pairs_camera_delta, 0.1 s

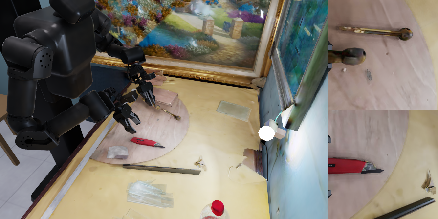R -138 85 1042, 57 71 41, -22 61 -76, 58. L -74 -40 1275, 41 89 18, -71 44 -55, 17. Camera 834, 1 -78 -63

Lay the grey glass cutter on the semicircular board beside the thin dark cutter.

R: position x=+0 y=+0 z=+0 rotation rx=+0.1 ry=+0.0 rz=+0.0 grip=+1 | L: position x=-3 y=+9 z=-2 rotation rx=-0.1 ry=+1.0 rz=+0.9 grip=-17
